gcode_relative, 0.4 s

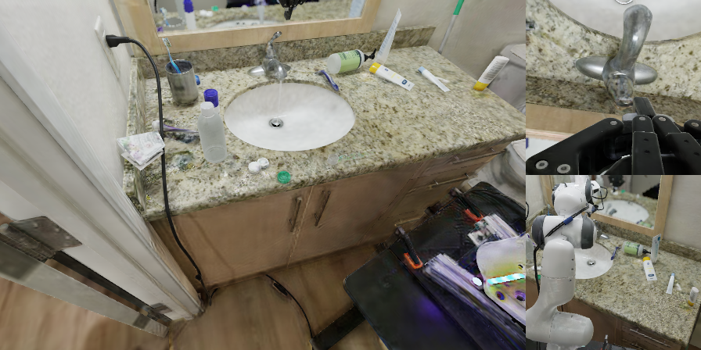R 776 98 226, 31 -3 -95, 12 99 0, 0. Camera 144 570 509, 51 -34 -79, -52 -86 3

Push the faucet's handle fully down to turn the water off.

G91 G1 X24.2 Y-2.5 Z-2.3 A0.4 B-1.0 C-0.9 S0.0
